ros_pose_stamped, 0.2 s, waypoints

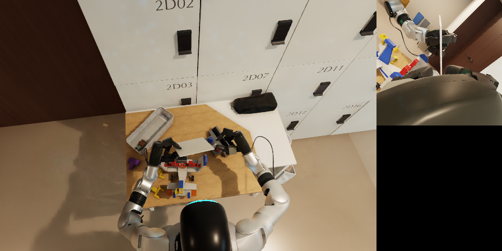R 345 -96 248, -7 100 -2, 71 6 70, 17, tips -28 71 129, -27 95 124, -56 43 54. L 325 46 262, 7 -100 1, 70 6 71, 2, tips 5 81 126, 1 87 128, 43 42 58. Camera -32 39 1115, 47 -3 -88, -7 -100 0
right_pose: {position: {x: 0.3455, y: -0.0957, z: 0.2484}, orientation: {x: -0.255, y: -0.666, z: -0.637, w: 0.293}}
right_gripper: {position: 0.0171}
right_thumb: {thumb_x: -0.0284, thumb_y: 0.0714, thumb_z: 0.1290}
right_index: {index_x: -0.0270, index_y: 0.0946, index_z: 0.1243}
right_middle: {middle_x: -0.0561, middle_y: 0.0426, middle_z: 0.0536}
left_pose: {position: {x: 0.3245, y: 0.0457, z: 0.2618}, orientation: {x: 0.640, y: 0.290, z: -0.247, w: 0.667}}
left_gripper: {position: 0.0019}
left_thumb: {thumb_x: 0.0049, thumb_y: 0.0805, thumb_z: 0.1258}
left_index: {index_x: 0.0008, index_y: 0.0867, index_z: 0.1277}
left_middle: {middle_x: 0.0432, middle_y: 0.0415, middle_z: 0.0583}

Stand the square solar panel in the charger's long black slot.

right_pose: {position: {x: 0.3458, y: -0.0951, z: 0.2501}, orientation: {x: -0.252, y: -0.664, z: -0.641, w: 0.291}}
right_gripper: {position: 0.0234}
right_thumb: {thumb_x: -0.0284, thumb_y: 0.0716, thumb_z: 0.1290}
right_index: {index_x: -0.0269, index_y: 0.0944, index_z: 0.1242}
left_pose: {position: {x: 0.3246, y: 0.0457, z: 0.2618}, orientation: {x: 0.640, y: 0.290, z: -0.247, w: 0.668}}
left_gripper: {position: 0.0000}
left_thumb: {thumb_x: 0.0050, thumb_y: 0.0797, thumb_z: 0.1261}
left_index: {index_x: 0.0010, index_y: 0.0875, index_z: 0.1280}
